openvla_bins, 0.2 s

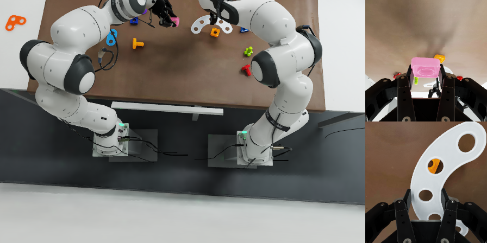R 152 -536 1196, -1 23 97, -1 97 -23, 53. L -42 -491 1122, 57 19 80, 5 -98 19, 42. Camera 1178, 0 -20 -98

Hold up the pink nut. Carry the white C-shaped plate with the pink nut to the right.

105 135 127 127 127 128 36 152 128 135 128 128 124 5
